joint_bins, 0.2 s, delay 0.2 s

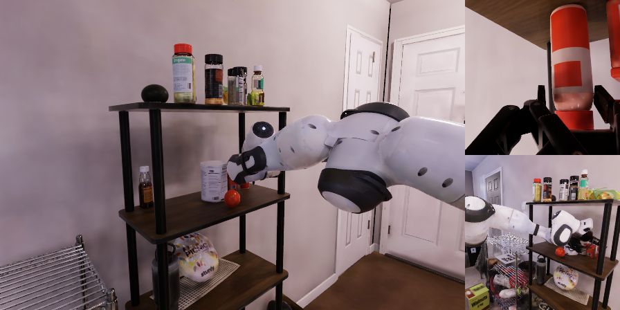R joints 20 67 -55 -64 43 168 12, 917 -220 97, 73 -45 -51, 53 85 1, 54. Camera 116 539 308, 75 -64 -14, -65 -76 -1

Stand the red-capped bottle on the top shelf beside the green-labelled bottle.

128 127 129 127 129 129 127 0
